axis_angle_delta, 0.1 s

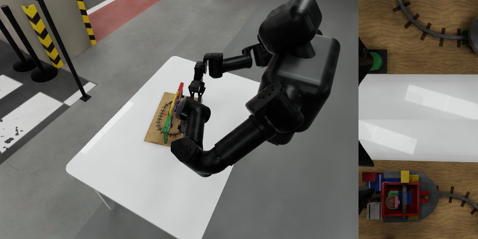R 420 -106 85, -10 24 -97, 96 28 -3, 26. L 346 124 71, 4 -17 -99, -96 -27 1, 0. Camera 49 745 1082, 31 -55 -78, -87 -50 0

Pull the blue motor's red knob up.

right position: -0.1 0.1 -0.7; rotation: -0.76 0.65 -0.06 0.2; gripper: 2.6
left position: 0.0 0.0 0.0; rotation: -0.96 0.03 -0.26 0.1
